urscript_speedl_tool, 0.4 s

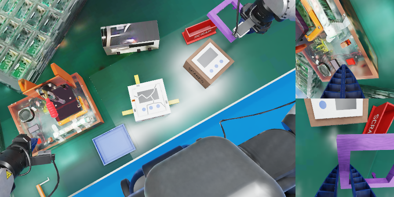R 387 913 434, -6 100 4, -64 -7 76, 22. L -438 944 -12, 2 91 42, -4 42 -91, 0. Camera 1071, 0 99 16, 100 0 0

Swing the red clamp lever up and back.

speedl(in_tool([-0.028, -0.233, 0.153, 0.09, -0.38, -0.14]), a=5) # right
rq_move(255) # right
speedl(in_tool([0.000, 0.000, 0.000, 0.00, 0.00, 0.00]), a=5) # left
rq_move(255) # left
